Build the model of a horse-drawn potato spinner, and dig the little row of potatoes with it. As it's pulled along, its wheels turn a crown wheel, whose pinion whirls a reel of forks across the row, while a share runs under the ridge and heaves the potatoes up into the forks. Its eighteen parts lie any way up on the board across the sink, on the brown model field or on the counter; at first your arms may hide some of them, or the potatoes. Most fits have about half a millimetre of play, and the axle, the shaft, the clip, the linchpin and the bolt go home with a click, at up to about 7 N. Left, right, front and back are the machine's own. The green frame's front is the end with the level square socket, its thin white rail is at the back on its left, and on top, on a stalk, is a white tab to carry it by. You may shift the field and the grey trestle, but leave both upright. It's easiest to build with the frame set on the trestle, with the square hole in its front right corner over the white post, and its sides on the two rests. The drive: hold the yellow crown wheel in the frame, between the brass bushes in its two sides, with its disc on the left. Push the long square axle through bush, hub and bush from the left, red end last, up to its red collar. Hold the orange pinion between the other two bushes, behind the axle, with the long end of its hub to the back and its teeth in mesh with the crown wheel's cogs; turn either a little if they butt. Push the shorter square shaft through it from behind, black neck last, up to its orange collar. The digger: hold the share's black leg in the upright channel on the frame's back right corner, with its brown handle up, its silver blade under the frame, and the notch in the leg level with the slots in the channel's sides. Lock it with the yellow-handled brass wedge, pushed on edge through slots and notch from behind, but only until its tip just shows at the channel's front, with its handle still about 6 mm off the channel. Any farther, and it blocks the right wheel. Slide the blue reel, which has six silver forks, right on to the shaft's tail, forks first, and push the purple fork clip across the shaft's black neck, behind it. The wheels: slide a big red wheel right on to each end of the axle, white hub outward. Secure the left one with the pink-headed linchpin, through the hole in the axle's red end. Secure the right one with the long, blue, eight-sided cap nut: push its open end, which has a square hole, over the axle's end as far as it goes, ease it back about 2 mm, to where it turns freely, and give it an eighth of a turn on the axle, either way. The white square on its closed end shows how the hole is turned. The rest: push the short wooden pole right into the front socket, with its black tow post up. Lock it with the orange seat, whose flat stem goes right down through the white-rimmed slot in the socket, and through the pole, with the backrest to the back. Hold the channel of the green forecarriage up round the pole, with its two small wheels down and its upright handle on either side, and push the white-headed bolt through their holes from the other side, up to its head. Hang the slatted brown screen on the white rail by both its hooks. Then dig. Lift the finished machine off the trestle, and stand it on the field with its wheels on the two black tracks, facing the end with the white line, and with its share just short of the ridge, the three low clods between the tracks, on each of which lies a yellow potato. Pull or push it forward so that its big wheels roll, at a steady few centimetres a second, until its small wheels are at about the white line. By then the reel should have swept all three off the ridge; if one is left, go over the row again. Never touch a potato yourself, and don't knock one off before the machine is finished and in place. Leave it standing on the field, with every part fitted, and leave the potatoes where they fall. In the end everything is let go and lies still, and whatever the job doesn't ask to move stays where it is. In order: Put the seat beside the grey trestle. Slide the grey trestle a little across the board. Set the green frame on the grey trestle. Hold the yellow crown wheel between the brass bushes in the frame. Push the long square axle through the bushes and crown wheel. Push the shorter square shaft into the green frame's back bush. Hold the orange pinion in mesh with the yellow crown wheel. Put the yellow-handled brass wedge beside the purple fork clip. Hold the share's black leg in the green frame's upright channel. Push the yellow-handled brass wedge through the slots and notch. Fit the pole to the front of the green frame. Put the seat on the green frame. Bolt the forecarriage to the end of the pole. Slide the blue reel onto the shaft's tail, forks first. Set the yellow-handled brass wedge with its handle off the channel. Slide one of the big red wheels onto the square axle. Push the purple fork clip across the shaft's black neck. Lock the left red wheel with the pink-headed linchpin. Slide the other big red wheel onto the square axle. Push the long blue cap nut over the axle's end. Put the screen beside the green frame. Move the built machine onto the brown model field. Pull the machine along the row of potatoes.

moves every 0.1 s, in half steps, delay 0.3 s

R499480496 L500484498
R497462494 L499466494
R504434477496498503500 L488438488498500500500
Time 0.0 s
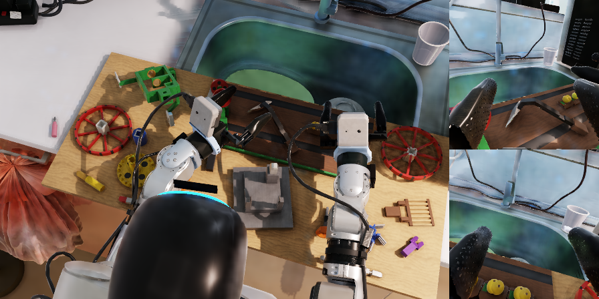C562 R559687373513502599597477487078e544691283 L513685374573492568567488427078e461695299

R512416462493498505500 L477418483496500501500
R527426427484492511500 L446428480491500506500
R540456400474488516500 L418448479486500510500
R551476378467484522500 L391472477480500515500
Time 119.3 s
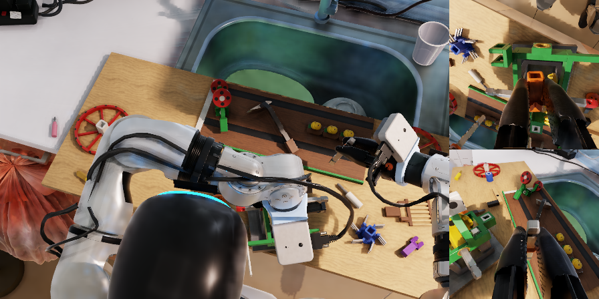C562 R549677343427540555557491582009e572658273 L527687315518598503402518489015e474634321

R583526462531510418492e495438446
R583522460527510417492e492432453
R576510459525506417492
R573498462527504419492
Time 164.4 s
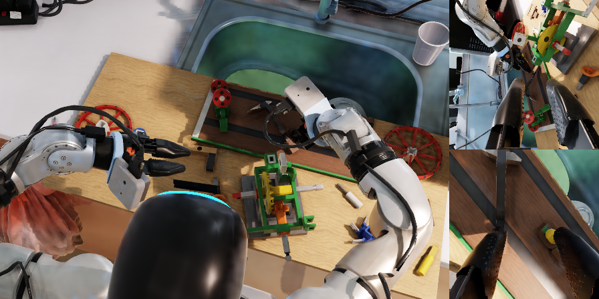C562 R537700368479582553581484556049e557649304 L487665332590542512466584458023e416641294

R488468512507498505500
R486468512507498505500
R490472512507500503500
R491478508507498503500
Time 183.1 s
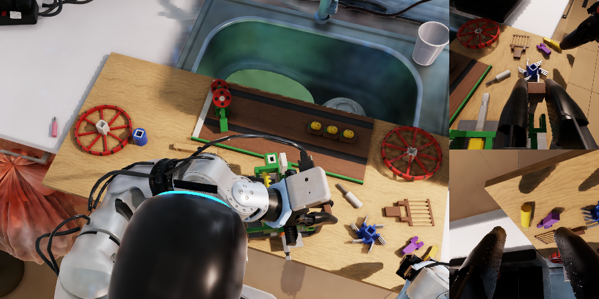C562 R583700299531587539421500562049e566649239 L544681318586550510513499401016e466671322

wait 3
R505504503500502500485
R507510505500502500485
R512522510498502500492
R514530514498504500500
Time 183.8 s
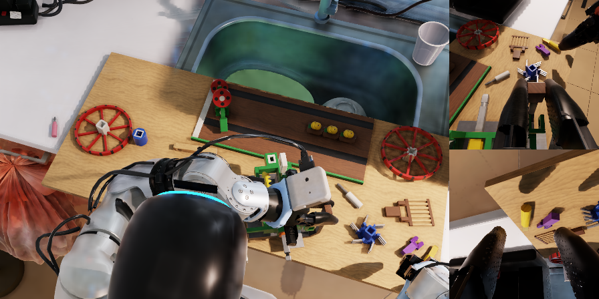C562 R583700299531587539421500562046e566649239 L544680318586550510512498401016e466671322

R512524510
R509522505
R509520505
R510520509
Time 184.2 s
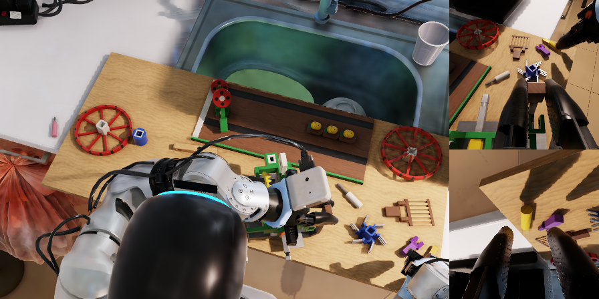C562 R585703301531587539422500563035e567649242 L544680318586550510512498401016e466671322

R507518507
R507516505
R505516505
R507514507
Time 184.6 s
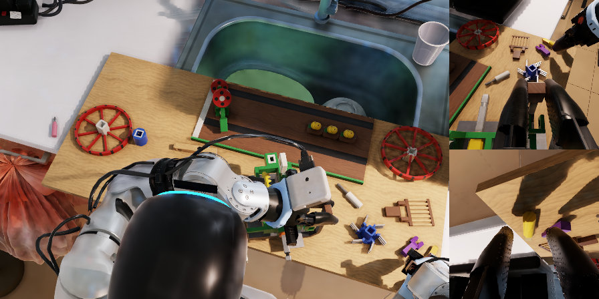C562 R586707302531587538423500564035e568650244 L544680318586550510512498401016e466671322

R505512507
R505508503500500500465
R502504502500500500465
R502500502500500500481
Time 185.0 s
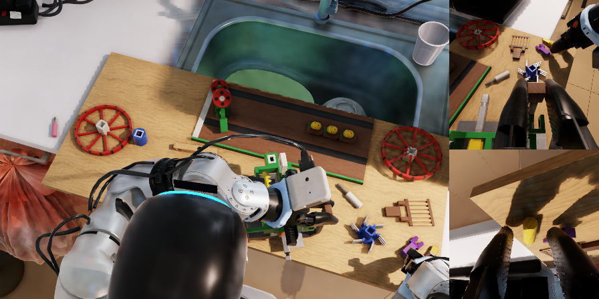C562 R587709303531587538423500564035e569650245 L544680318586550510512498401016e466671322

R500500502500500498488
R500500502500500498488
R500500502500500498488
hold
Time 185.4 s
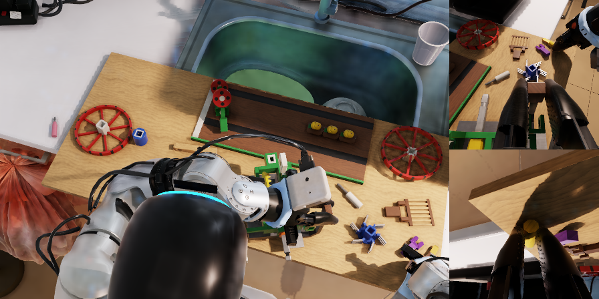C562 R587710303531587538423500564013e569651246 L544680318586550510512498401016e466671322

hold
hold
hold
hold
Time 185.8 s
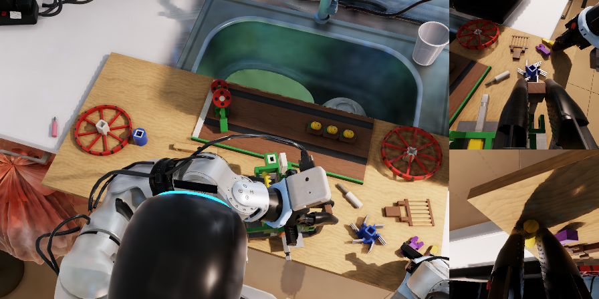C562 R587710304531587538423500564013e569651246 L544680318586550510512498401016e466671322

hold
R500488500
R500476500
R496454501501498504490
R493436505504496510490
R472436505510490525490
R454444505517484540490
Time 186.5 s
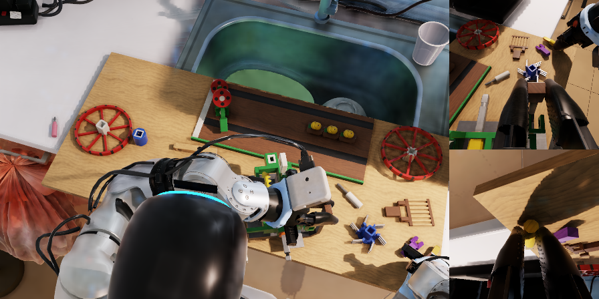C562 R587709303532587537423501564012e569650246 L544680318586550510512498401016e466671322

R433460501522478559490
R421470499523472569490
R416478494522472573490
R414478492522470575490
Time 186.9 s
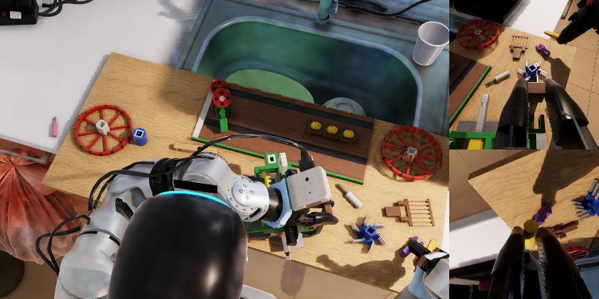C562 R583700303519589541420489559012e568647243 L544680318586550510512498401016e466671322

R417482485521472576490e503544508
R416486481519472576490e502554512
R416488479517470576490
R413488478514468575490
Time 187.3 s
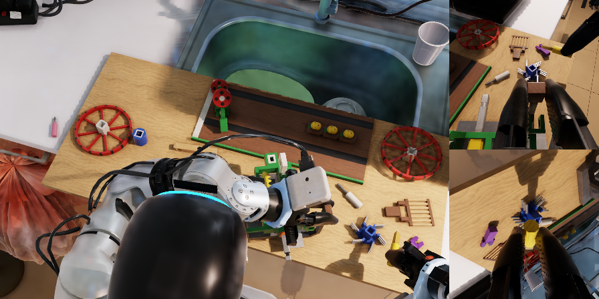C562 R567695304467577555427443537012e567651243 L544680318586550510512498401016e466671322

R415488477514470575490
R417488475512470575490e496528515
R421488478513470569490e503512516
R426486484517470566490
